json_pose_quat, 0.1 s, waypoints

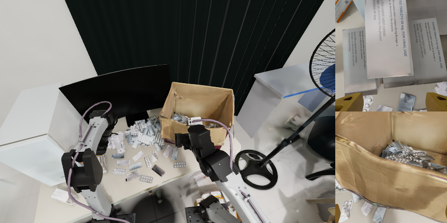R 270 -168 324, 85 4 -52, 3 -100 -3, 94. L 324 314 182, -13 55 -82, 98 22 -1, 53. Camera -94 -46 875, 68 -4 -73, -9 -100 -2
{"right": {"position": [0.270, -0.168, 0.324], "rotation": [0.019, -0.871, -0.009, -0.491], "gripper": 0.094}, "left": {"position": [0.324, 0.314, 0.182], "rotation": [0.234, -0.597, -0.745, -0.184], "gripper": 0.053}}

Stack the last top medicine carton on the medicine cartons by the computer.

{"right": {"rotation": [0.020, -0.871, -0.009, -0.491]}, "left": {"position": [0.318, 0.322, 0.162], "rotation": [0.234, -0.600, -0.742, -0.183], "gripper": 0.054}}
